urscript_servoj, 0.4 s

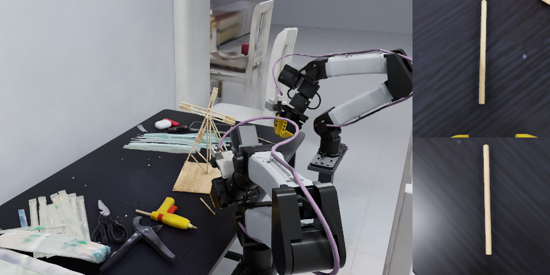R joints -7 38 26 -58 -27 -51, 148 -251 76, 35 42 -84, 76 -65 -1, 25. L joints -51 23 15 -41 -11 -13, 140 188 65, 56 -38 -74, -56 -83 0, 20. Camera -256 1015 625, 43 -81 -40, -88 -47 0
servoj([-0.1214, 0.6689, 0.4553, -1.0117, -0.4778, -0.8944]) # right
rq_move(188) # right
servoj([-0.8918, 0.4021, 0.2636, -0.7148, -0.1991, -0.2262]) # left
rq_move(201) # left

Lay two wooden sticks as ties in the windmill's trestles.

servoj([-0.1005, 0.6762, 0.4086, -0.9452, -0.4667, -0.8690]) # right
rq_move(190) # right
servoj([-0.8612, 0.4280, 0.2232, -0.6298, -0.1715, -0.1964]) # left
rq_move(199) # left
